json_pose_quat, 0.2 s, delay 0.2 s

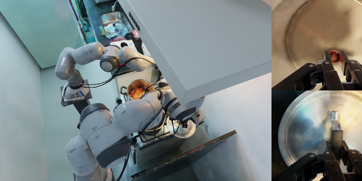R 572 -267 254, 0 0 -100, 52 86 0, 17. L 648 -62 58, -1 0 -100, 71 71 -1, 17. Camera 172 -550 1223, 19 52 -83, 94 -35 -1
{"right": {"position": [0.572, -0.267, 0.254], "rotation": [0.002, 0.269, 0.963, 0.000], "gripper": 0.017}, "left": {"position": [0.648, -0.062, 0.058], "rotation": [0.006, -0.384, -0.923, 0.002], "gripper": 0.017}}

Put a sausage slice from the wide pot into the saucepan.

{"right": {"gripper": 0.000}, "left": {"position": [0.649, -0.062, 0.047], "rotation": [0.005, -0.383, -0.924, 0.001]}}
